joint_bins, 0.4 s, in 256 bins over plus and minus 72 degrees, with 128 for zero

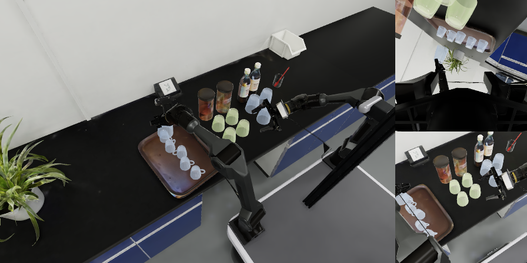R joints 21 96 -52 -81 -49 31, 322 -1 200, 29 90 -32, -90 15 -40, 84. L joints 12 118 -110 -9 51 24, 541 380 217, 62 0 -78, 13 99 10, 59. Camera -121 618 1002, 53 -33 -78, -53 -85 0

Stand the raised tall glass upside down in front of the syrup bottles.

132 129 126 126 129 130 254 109 106 153 125 128 151 54
